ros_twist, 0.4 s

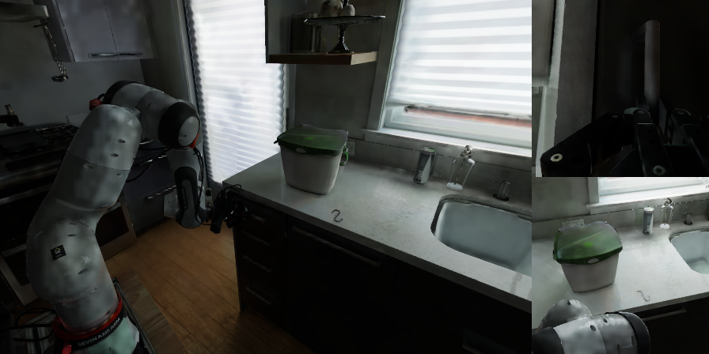R 591 148 -76, 87 -35 -36, -41 -7 -91, 15. Camera 23 -579 557, 61 66 -45, 73 -69 -2

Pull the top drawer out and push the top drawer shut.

twist: {linear: {x: -0.194, y: -0.029, z: 0.002}, angular: {x: 0.00, y: 0.00, z: 0.00}}
gripper: {position: 0.000}
